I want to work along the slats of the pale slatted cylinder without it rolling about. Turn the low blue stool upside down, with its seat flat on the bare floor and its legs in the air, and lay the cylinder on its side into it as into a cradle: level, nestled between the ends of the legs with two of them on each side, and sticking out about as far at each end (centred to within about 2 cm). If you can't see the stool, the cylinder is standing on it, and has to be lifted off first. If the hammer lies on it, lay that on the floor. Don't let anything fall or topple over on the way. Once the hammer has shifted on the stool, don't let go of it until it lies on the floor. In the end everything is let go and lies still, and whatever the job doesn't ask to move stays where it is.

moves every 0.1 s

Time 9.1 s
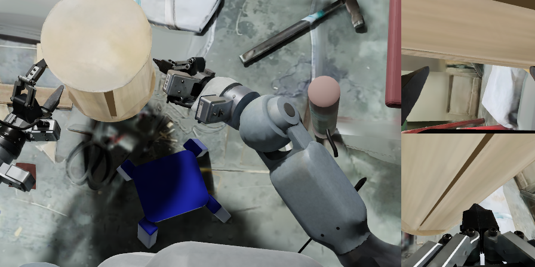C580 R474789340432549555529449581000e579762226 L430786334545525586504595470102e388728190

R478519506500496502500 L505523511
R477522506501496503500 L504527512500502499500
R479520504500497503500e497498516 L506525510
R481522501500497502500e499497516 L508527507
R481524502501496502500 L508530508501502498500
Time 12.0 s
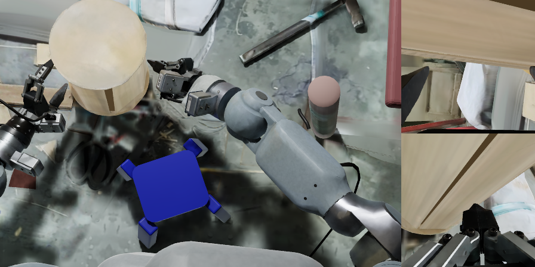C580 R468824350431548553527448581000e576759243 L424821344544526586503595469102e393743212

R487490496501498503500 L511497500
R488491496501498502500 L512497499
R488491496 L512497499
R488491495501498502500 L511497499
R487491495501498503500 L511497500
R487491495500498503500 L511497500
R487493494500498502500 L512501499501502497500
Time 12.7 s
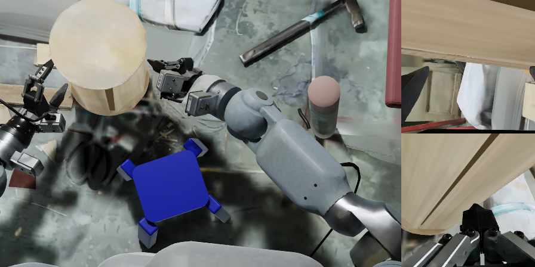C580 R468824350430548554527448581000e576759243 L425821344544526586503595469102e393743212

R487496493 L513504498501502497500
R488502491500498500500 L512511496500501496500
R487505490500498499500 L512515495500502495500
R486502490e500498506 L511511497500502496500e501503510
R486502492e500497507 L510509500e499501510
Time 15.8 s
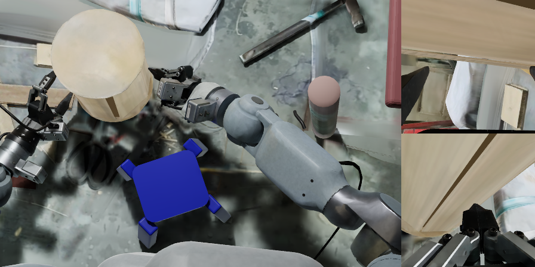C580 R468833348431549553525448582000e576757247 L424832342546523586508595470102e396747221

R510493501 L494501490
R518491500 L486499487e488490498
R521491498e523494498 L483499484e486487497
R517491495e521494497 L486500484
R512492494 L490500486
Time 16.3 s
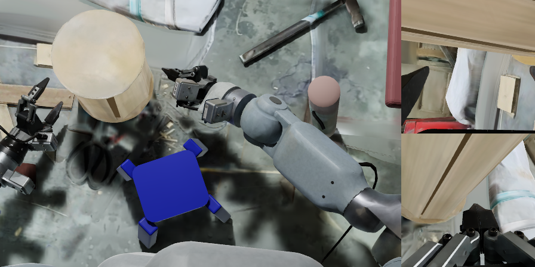C580 R476829347430549552524448582000e585755246 L418832335547523585508595470102e391743220

R509493496 L491499490
R507496496 L493497493
R506498497 L494498495
R505498497 L495498496e493493501
R506498497 L495498496e492492502
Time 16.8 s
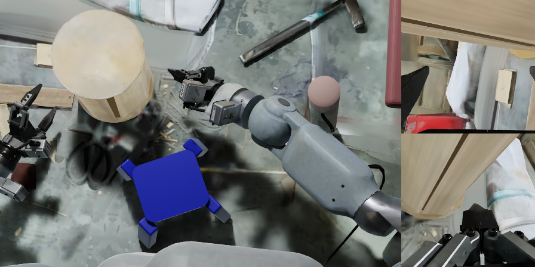C580 R479827345430549552524447582000e589754244 L415831332547523585508595470102e389741219

R507497497 L496499494
R507497498 L497499495
R504498498 L497500496
R501500498 L498500499
hold
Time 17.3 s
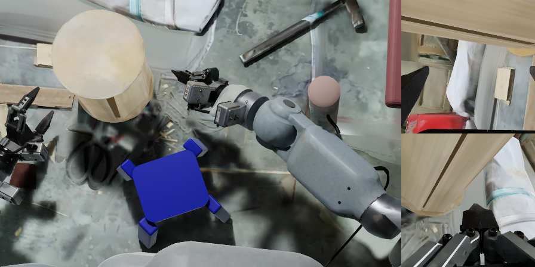C580 R481826345430549552524447582000e592753242 L414831330547523585508595470102e388739219

hold
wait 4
R502496497501500499514
R504492493502500498507
R509483483505499496517
R511476474507498495512
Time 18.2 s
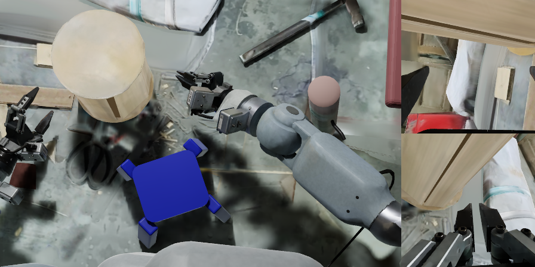C580 R485822341432550554522443579013e597752239 L414831330547523585508595470102e388739219

R512468465509497494529
R513462461510496493522
R513460459510496493533
R513459459511496494523
R513463461509496493530
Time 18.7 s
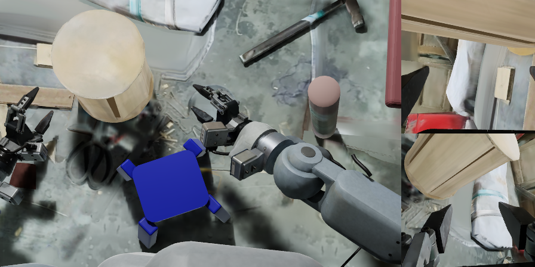C580 R494805323437550560509428569057e614743228 L414831330547523585508595470102e388739219

R514467464507496492519
R514474473503494490517
R515482479500493487509
R518486492498493485505e511485508
R517490496496493485500e507488513
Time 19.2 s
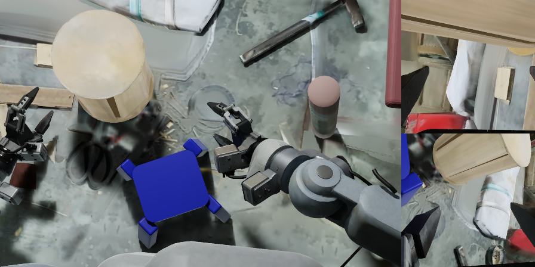C580 R502798311443562554487429569077e623733225 L414831330547523585508595470102e388739219

R515494500495493486500
R511498500494493486500
R504507499492492487500
R495511498490491489500
R493518498489491489500e477511533
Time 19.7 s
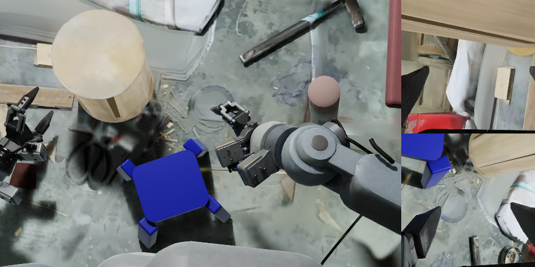C580 R506802307455583532459449576078e620732240 L414831330547523585508595470102e388739219

R491520499488491489500e473512533
R491521499488492490500
R492521500488492490500
R493522498488492490500
R494518501491494492500
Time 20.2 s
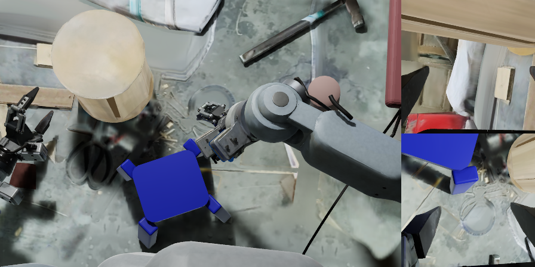C580 R502812304467594505441475577078e606736257 L414831330547523585508595470102e388739219

R496515501493495493500
R498509501496497496500
R498507501497498497500e492490518
R499508500496497496500e492488520
R499507502497496496500
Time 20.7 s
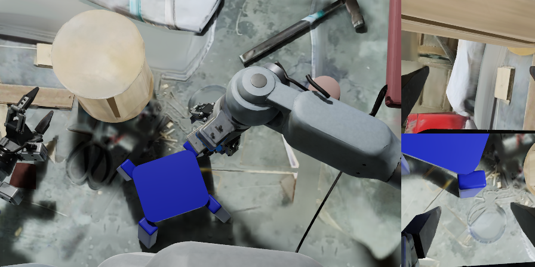C580 R500817303474596495436486575078e600733266 L414831330547523585508595470102e388739219

R499507501496497497500
R499507500497498497500
R498506501497498497500e491488517
R498506500497497497500e491485519
R502503505500498497500
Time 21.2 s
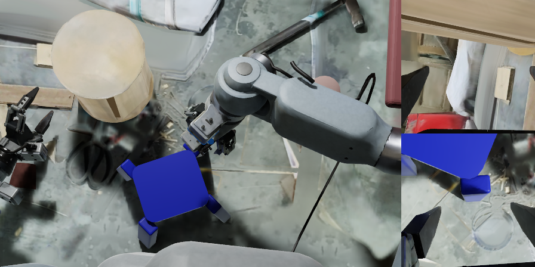C580 R499819302478597488432494573078e595731272 L414831330547523585508595470102e388739219

R502502503
hold
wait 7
R498505499
R497510498
R495520495
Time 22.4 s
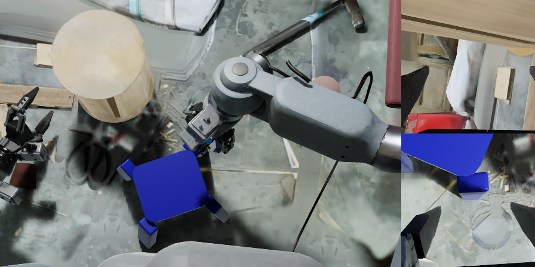C580 R499822303479597489432493573078e594731273 L414831330547523585508595470102e388739219

R493529492e491505501
R493530491e490506501
R497526493
R497520495
R497517494
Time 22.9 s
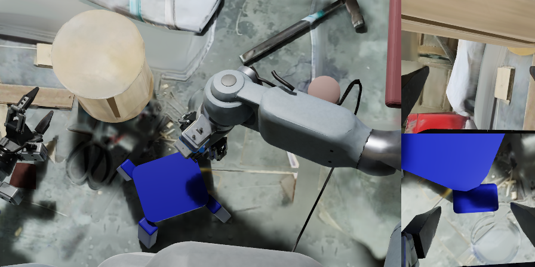C580 R495834301479597489432494573078e590734273 L414831330547523585508595470102e388739219

R497514495
R498512496
R499510496
R499509497
R499506497
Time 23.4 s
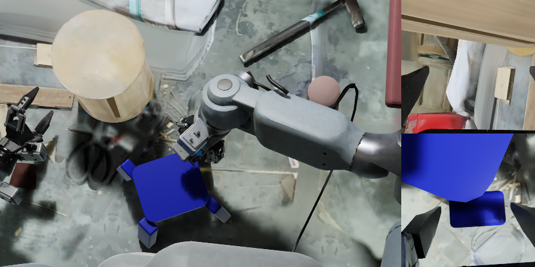C580 R494838300479597489432494573078e588736272 L414831330547523585508595470102e388739219

R499506497
R498507497
R499508496
R500505496499500500460
R500502497499500500460
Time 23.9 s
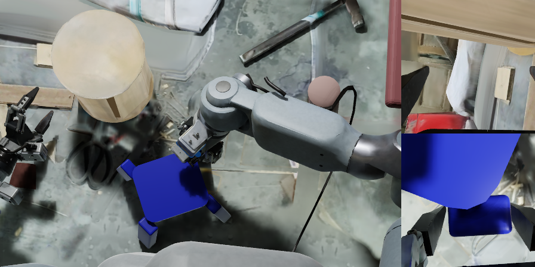C580 R494841300479597489432494573058e587737272 L414831330547523585508595470102e388739219

R499501498499500500460
R499501498499500500460
R500501498500500501461
R500501498500500501461
R500501498500500500461
